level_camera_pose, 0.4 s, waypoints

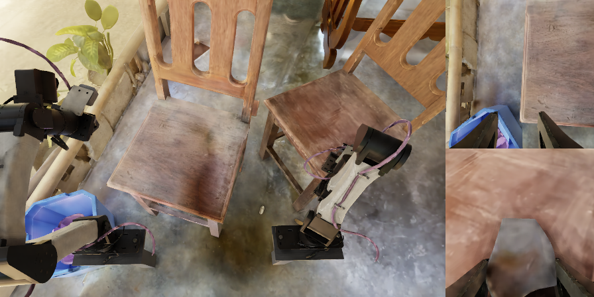R 434 853 420, 47 45 76, 85 0 -53, 49. L -364 587 393, 4 85 53, 95 12 -27, 31. Camera 1367, 0 88 47, 100 0 0
R609713355547545576585500447049 L409647348504585553595512473031

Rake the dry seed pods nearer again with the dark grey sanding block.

R614701350552546572580502440007 L409647348504585553595512472030
